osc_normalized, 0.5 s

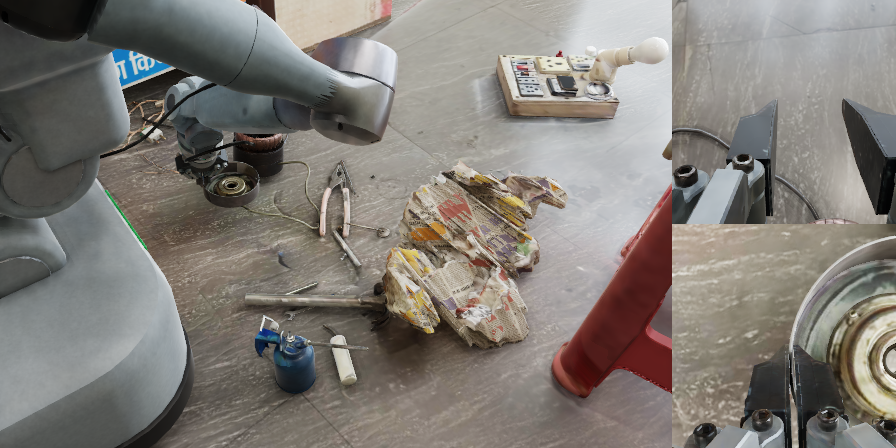R 229 127 86, 10 40 -91, 94 -34 -5, 3. L 479 216 212, 77 -4 -64, -5 -100 0, 31. Camera -138 -844 1008, 40 57 -72, 81 -58 -1

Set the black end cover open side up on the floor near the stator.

[-0.155, 0.129, -0.278, -0.008, -0.070, 0.004, 1.00, 0.000, 0.000, 0.000, 0.000, 0.000, 0.000, 0.41]
